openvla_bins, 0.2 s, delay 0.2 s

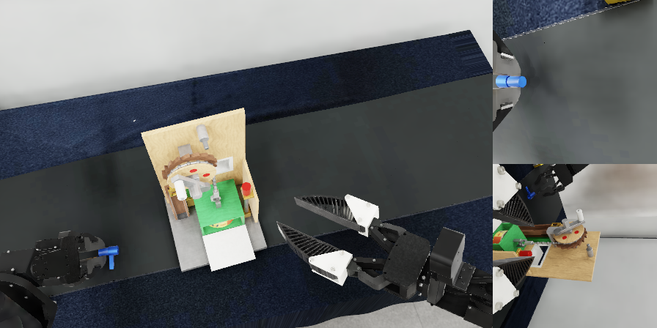R 74 85 829, -82 -33 47, 53 -76 38, 49. L -291 177 996, 26 6 96, -14 -99 10, 14. Camera 1007, 0 -44 -90

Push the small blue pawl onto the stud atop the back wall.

128 128 128 128 128 128 151 135 140 119 163 104 177 0
